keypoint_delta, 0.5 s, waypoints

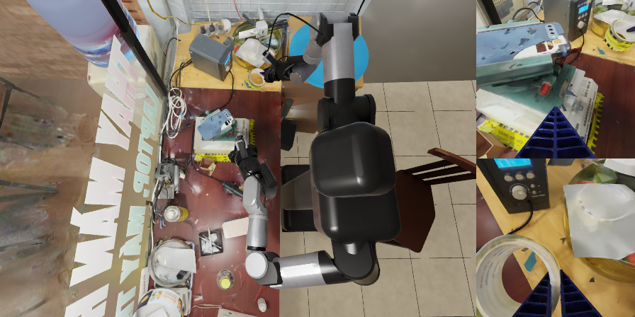R 121 1116 707, -61 66 44, 57 -1 82, 11. L -6 1029 312, -31 47 83, 94 0 35, 0. Camera 1220, 0 98 22, 100 0 0

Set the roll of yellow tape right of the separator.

R474529443545550442522550428
